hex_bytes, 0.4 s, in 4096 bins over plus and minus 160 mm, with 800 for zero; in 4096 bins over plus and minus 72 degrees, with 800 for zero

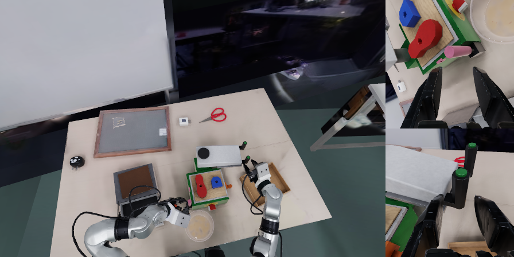R 244 912 351, -36 32 88, 93 1 37, 37. L -36 926 187, 50 79 35, -33 55 -76, 35. Camera 1067, 1 87 50, 100 -1 0

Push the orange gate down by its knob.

68D67F72A91C6CA77089F8207FE7F97F380BD508FC
